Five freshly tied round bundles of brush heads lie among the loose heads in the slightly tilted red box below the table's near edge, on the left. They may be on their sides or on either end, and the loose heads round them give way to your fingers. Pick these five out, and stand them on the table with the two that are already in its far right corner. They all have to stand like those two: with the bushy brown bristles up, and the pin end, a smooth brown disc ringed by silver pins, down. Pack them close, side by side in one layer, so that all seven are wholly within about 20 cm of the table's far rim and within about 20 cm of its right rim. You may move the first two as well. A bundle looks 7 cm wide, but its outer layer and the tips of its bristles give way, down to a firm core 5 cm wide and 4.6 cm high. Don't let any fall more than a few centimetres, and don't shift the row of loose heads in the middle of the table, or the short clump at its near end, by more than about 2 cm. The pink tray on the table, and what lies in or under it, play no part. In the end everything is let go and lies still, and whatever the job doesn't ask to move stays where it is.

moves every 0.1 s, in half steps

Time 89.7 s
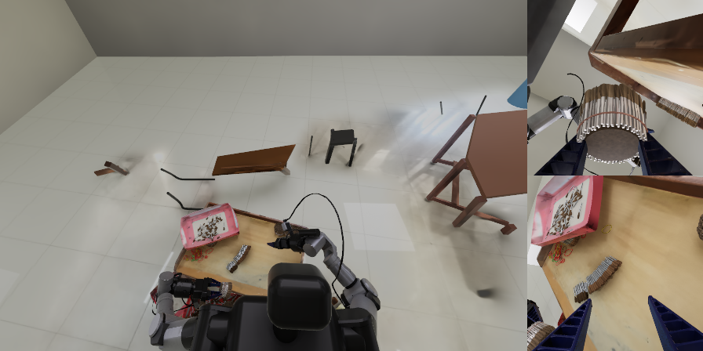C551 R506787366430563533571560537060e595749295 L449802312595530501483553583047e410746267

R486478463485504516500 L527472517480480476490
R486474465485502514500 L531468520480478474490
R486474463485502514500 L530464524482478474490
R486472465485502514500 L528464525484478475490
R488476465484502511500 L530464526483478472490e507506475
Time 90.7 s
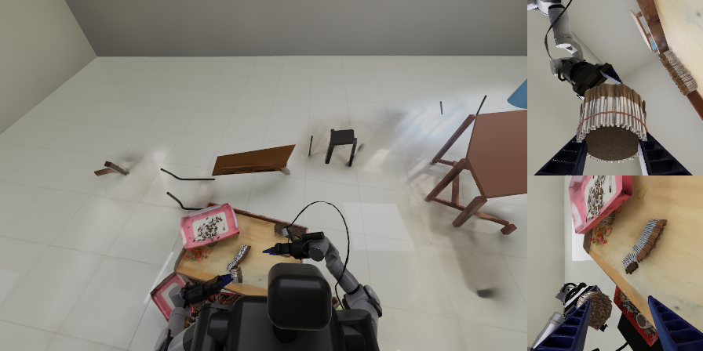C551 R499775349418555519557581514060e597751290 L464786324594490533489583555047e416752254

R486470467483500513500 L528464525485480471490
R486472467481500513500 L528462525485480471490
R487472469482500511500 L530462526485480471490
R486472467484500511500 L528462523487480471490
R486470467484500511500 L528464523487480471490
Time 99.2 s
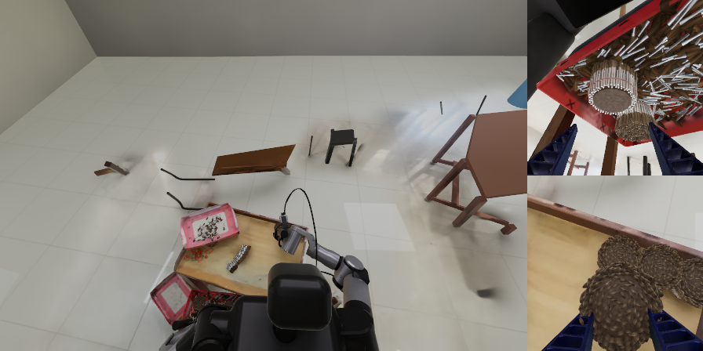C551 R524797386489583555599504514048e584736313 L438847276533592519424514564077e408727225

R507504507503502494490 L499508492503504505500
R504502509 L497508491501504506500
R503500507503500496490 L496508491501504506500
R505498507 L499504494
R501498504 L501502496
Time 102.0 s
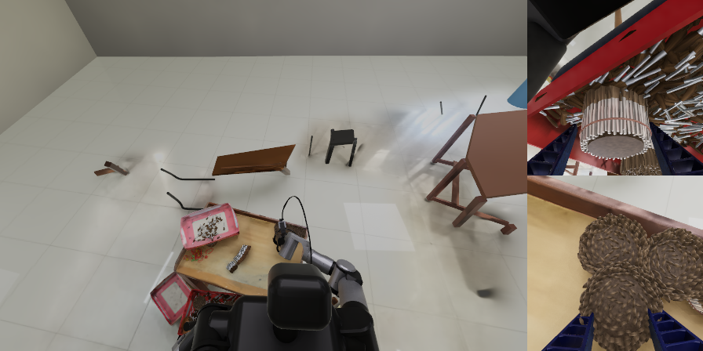C551 R524816388492582557599499516048e579741310 L443863277529594519426509567077e416740228

R502508498 L501504504
R500504498
L499500504
L499500504
L499500504
hold
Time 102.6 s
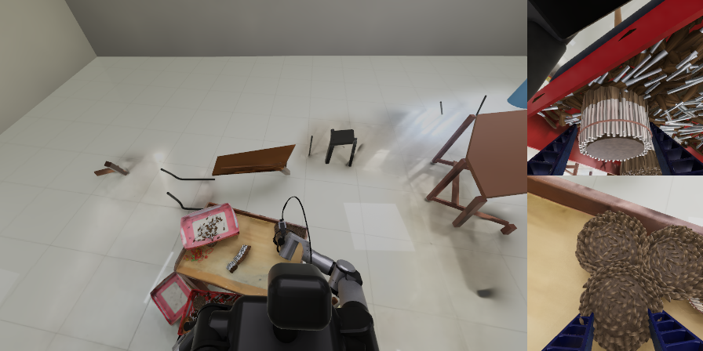C551 R525817388492582557599499516048e579742310 L443863277529594520426509567077e416741228

hold
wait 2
R500500500500500500514 L500500500500500500460
R500500500500500500513 L500500500500500500460
R500500500500500500512 L500500500500500500460
L500500500500500500460
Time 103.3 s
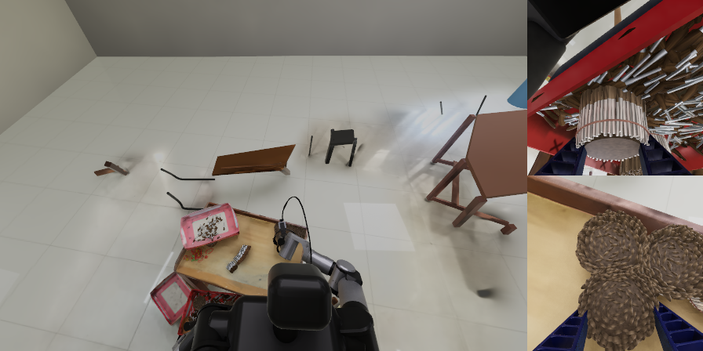C551 R525817387492582557599499516060e579742310 L443863277529594520426509567048e416741228

L500500500500500500460
L500500500500500500460
hold
R500476500 L494454497498498498490
R500452500 L489410494
R498438502499500504500 L497414506496488487490
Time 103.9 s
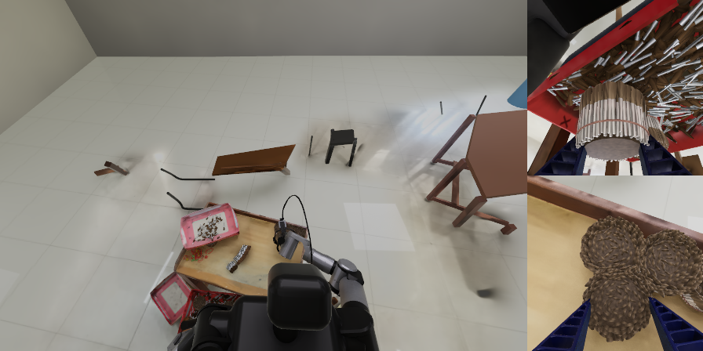C551 R525813387492582556599498516060e580741311 L441855276530594519425510565048e412734225

R495440495499500508500 L513438517492478476490
R490452486494500511500 L512456524490476476490
R485464479491500515500 L512462523488476476490
R484474479489502516500 L514464525489476474490
R486482477489502516500 L511466526490476476490
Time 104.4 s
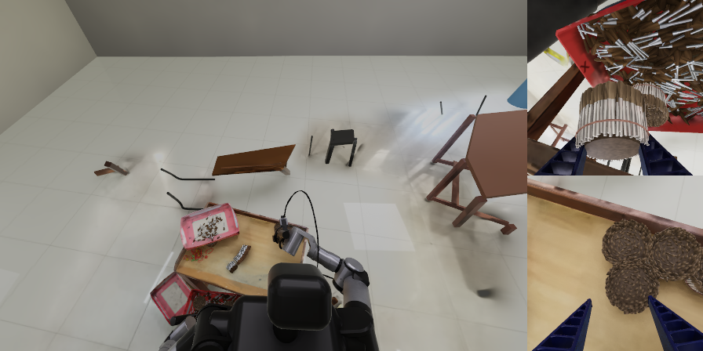C551 R521802382483585550598512514060e585738311 L446841282548585519418537543048e408729227

R488484476489502516500 L510468524490474476490e507504495
R488484476489500516500 L512466524490474476490e507506493
R488484476489500516500 L512466524490474476490
R488486476489502516500 L510466522490474476490
R486486477489502516500 L512466523489474474490
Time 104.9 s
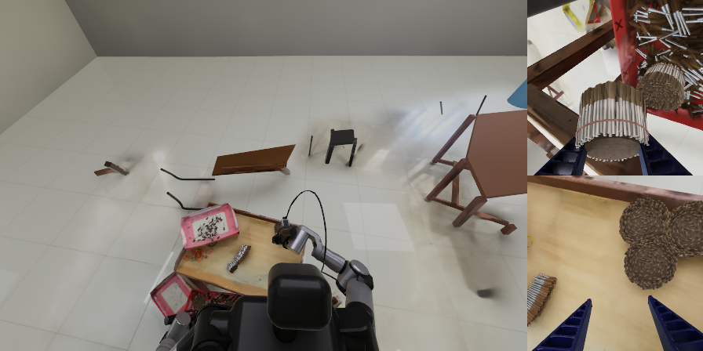C551 R517799375470586541595527512060e589739309 L450832289562575525421558520048e409730226

R486484477489502516500 L512466523489476474490
R488482477489502516500 L513464527488476476490
R486484475489500518500 L515462529488476476490
R486484475489500518500 L519458530489478474490
R488482476489502516500 L521456532489478472490
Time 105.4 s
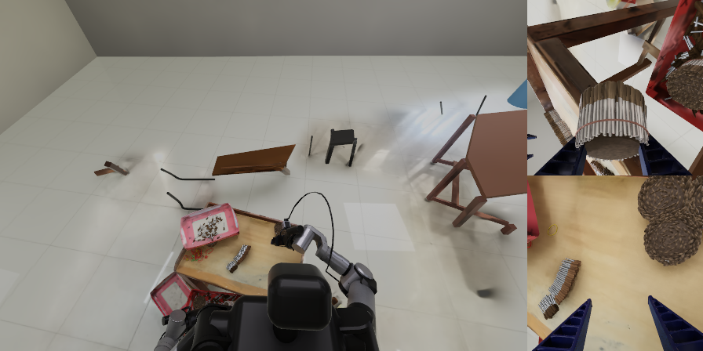C551 R513795369459585533591541508060e592740307 L453824295571563531434575498048e409731226

R486478475491500517500 L520454536489478472490
R485478473491500517500 L520454536489478472490
R487480473491500517500 L520452536489480472490
R485478473491500519500 L524450537489482472490
R487476473491500519500 L523450539489482472490
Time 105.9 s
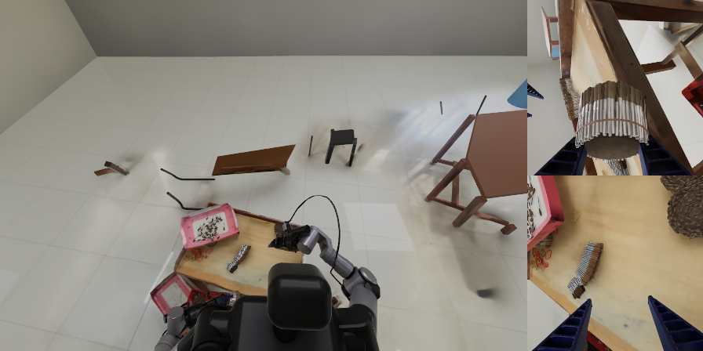C551 R508789360444579525582557503060e595742304 L459811305579546541461589475048e410732227

R485474473491500519500 L523450539489480470490
R485474473491500517500 L523450539489480470490
R485474473491500517500 L524448537489482470490
R483470470493500519500 L523448539489484470490
R483470470493498519500 L523450539489484470490
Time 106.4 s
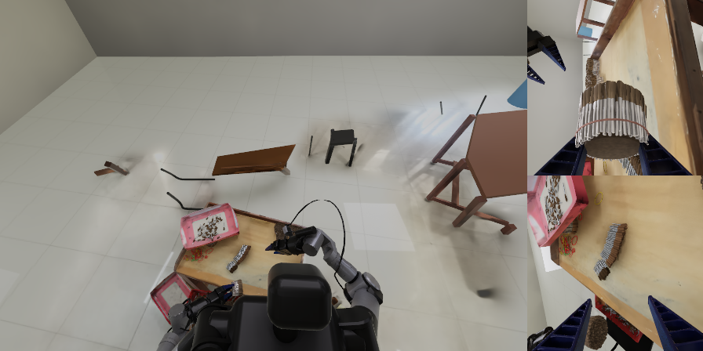C551 R504783352432571518572569498060e598744299 L464799315581529550492592461048e411734227

R483468470493498519500 L523450539489484470490
R485468471493500519500 L524450537488484467490
R483466469494498519500 L524450537490484468490
R483466469494498519500 L524450535490484468490
R483464470494498519500 L524448535490486468490
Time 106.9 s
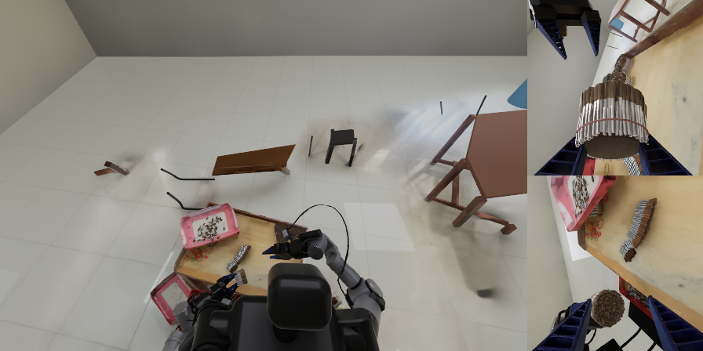C551 R499774344421559512559580495060e599747294 L469787324579512561524584452048e414737227

R483464469494498519500 L526448537490486468490
R481464468494498519500 L526448537490486468490
R481464468493498519500 L524448535490486466490
R481464468493498519500 L524448537490486466490
R481464468494498519500 L524450537490486468490
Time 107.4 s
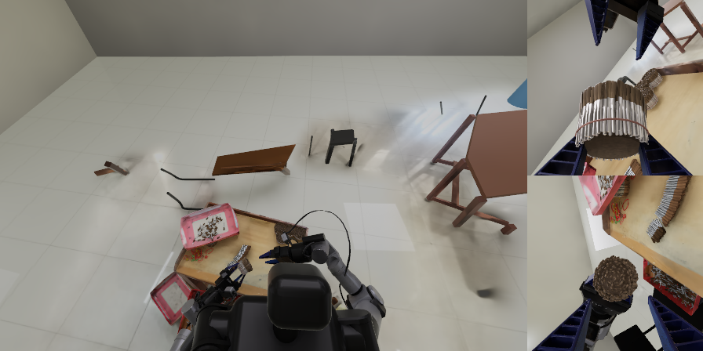C551 R494765336411546507545589491060e600750289 L475775334571496571554567449048e418741226

R489478482496500511500 L516468521493492481490
R497492495 L507486505499498494490
hold
hold
hold
hold
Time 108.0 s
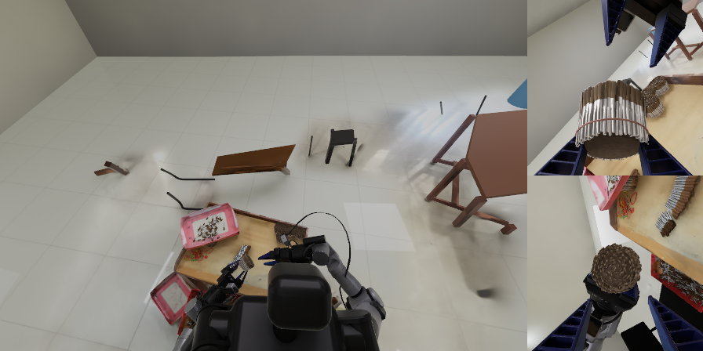C551 R493763334410543507542590489060e599751288 L476772336569494572559563449048e419742226

hold
hold
hold
R471510501502498500519
R447520501502494500519
R447520499500494500511
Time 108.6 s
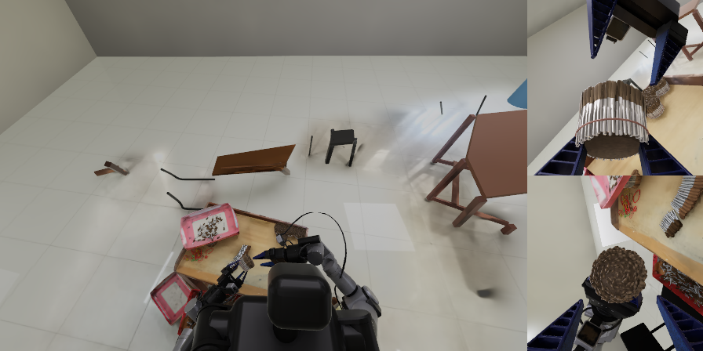C551 R487766334410542505542590491078e595753289 L476772336569494572559563449048e419742226

R459520503
R463518501
R467516500
R474512499
R480510500
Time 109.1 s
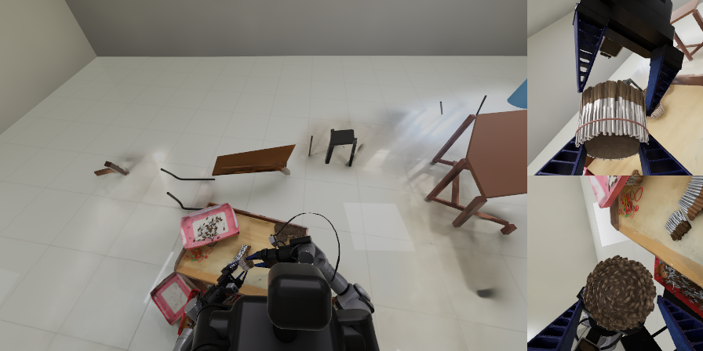C551 R479769335410543505542590491079e589754291 L476772335569494572559563449048e419742226

R484508501
R487508502
R488506500
R488506500
R488506500
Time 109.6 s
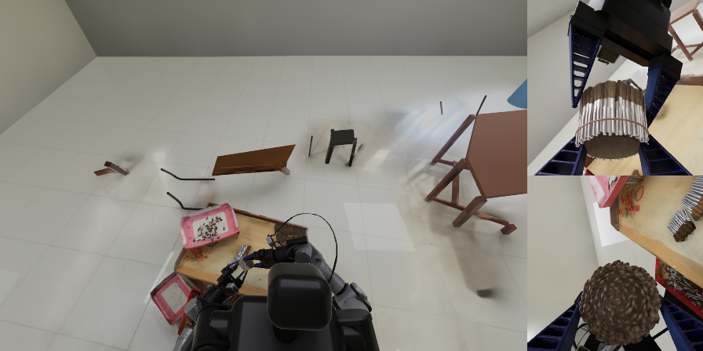C551 R475771335410543505542590491079e587754292 L476772335569494572559563449048e419742226

R490506500
R494504501
hold
hold
hold
hold
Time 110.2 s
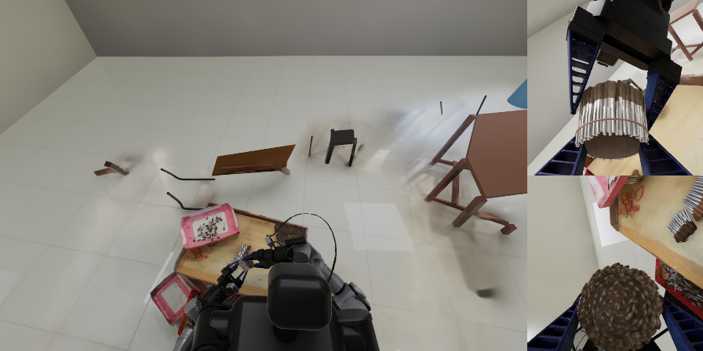C551 R474771335410543505542590491079e586755292 L476772335569494572559563449048e419742226

R498500500500498500460
R500500500500500500460
R500498498500500500460
R500500498500500500460
R500500498500500500460
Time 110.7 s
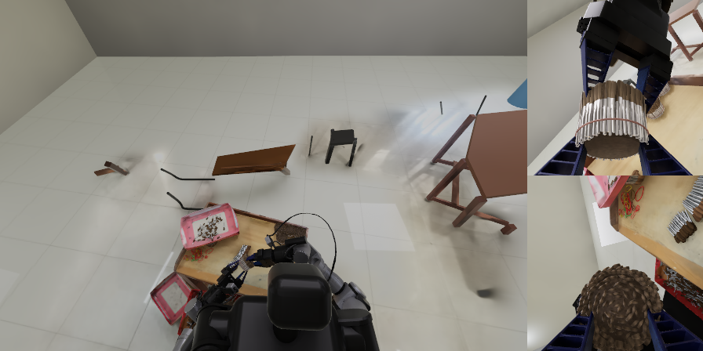C551 R474771335410543505542590491048e586755292 L476771335569493572559563449048e419742226

R500500498500500500460
L500502500500500500531
L500500500500500500531
R500500500 L500500500500500500527
L500500500500500500507
